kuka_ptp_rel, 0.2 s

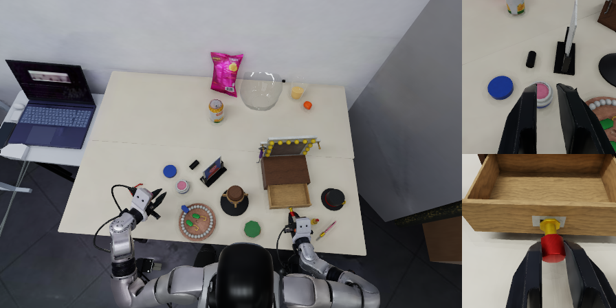R joints 0 -82 57 -31 56 -26 -36, 236 -195 47, 88 17 -44, 19 -98 0, 18. L joints 17 58 48 -20 -45 44 -53, 257 284 173, 77 -47 -42, -52 -85 0, 16. Camera 56 42 1001, 40 2 -92, 7 -100 1

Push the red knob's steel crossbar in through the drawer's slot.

R: PTP_REL {A1 -1.52, A2 3.01, A3 -0.03, A4 -1.56, A5 -0.03, A6 2.87, A7 -5.35}
R: GRIP(0.0)
L: GRIP(17.5)
